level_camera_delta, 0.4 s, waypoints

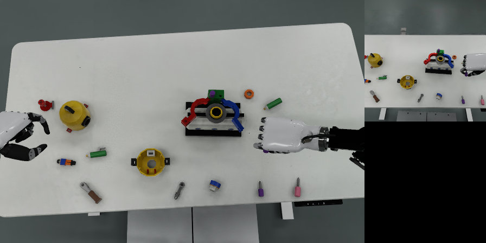R 218 829 184, -18 95 -27, -95 -9 30, 13, tips -41 131 185, -46 166 205, -49 122 151, -69 128 142, -89 134 133. L -320 740 190, 65 76 -1, 11 -9 99, 23, tips 37 99 198, 41 158 210, 44 111 155, 65 115 148, 87 119 142. Camera 959, 0 95 30, 100 0 0

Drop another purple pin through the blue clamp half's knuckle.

R480432529483521522487i500500500m500500500 L500500500500500500502t500501500i500500500
